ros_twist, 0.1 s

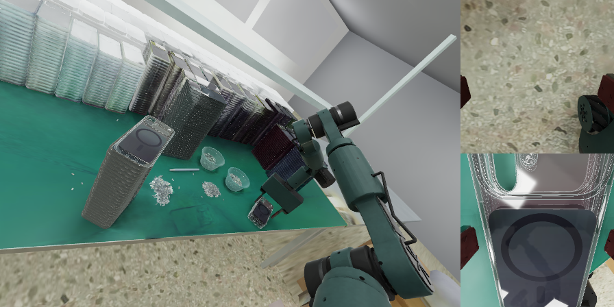R 386 -857 41, 0 0 -100, -99 -13 0, 86. L 363 412 -340, 23 1 -97, -2 -100 -1, 86. Base. Head -60 51. Camera 416 -31 550, 25 -85 -47, -66 -50 56

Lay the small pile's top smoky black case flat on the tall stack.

right_twist: {linear: {x: 0.002, y: 0.000, z: -0.014}, angular: {x: 0.03, y: -0.03, z: -0.03}}
right_gripper: {position: 0.047}
left_twist: {linear: {x: 0.000, y: 0.000, z: 0.000}, angular: {x: 0.00, y: 0.00, z: 0.00}}
left_gripper: {position: 0.086}
cmd_vel: {linear: {x: 0.000, y: 0.000}, angular: {z: 0.00}}
head: {pan: 0.00, tilt: 0.00}
